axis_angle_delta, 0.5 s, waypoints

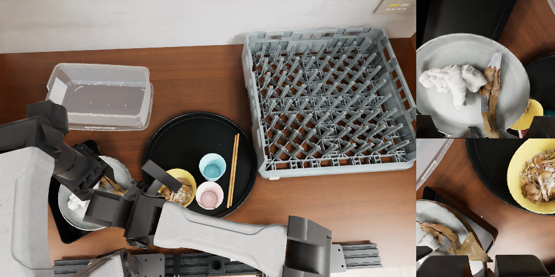R 134 231 145, 34 32 -88, -52 -72 -47, 3. L 190 256 191, -2 -3 -100, 77 -64 0, 39. Camera 69 22 794, 36 -2 -93, -5 -100 0

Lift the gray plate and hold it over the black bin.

right position: 0.0 0.0 0.0; rotation: 0.81 0.41 0.43 0.1; gripper: 0.0
left position: 0.3 -0.9 -3.5; rotation: -0.91 0.42 -0.03 2.3; gripper: 3.9
